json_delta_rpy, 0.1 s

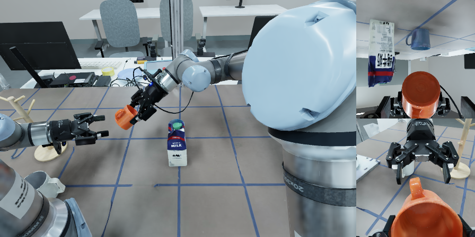R 486 182 201, -36 75 -56, 90 43 0, 76. L 453 261 191, 42 -88 -22, 90 43 -1, 88. Camera -19 -14 640, 74 2 -67, 0 -100 -2

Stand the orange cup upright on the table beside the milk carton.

{"right": {"position": {"x": -3.2, "y": -4.4, "z": -5.9}, "rotation": {"roll": -3.7, "pitch": -1.8, "yaw": 0.1}, "grip": 0.41}, "left": {"position": {"x": -7.6, "y": 13.2, "z": 0.3}, "rotation": {"roll": 3.2, "pitch": 2.4, "yaw": 0.4}, "grip": 0.92}}
